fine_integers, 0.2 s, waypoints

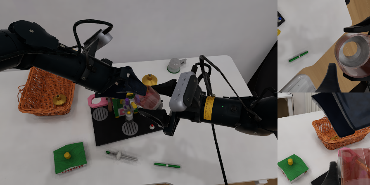R 280 -60 298, 47 83 -30, 88 -45 12, 58. L 285 -17 333, -1 -75 -66, -42 -59 68, 66. Camera 8 -5 695, 60 -7 -80, -11 -99 0
27968,-5977,29819,-18091,-12155,-14230,5823,28500,-1728,33306,22451,-5061,2134,6552

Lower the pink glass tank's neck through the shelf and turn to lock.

27887,-5914,29505,-18172,-12201,-14100,1672,28496,-1764,33383,22435,-4989,2117,6540
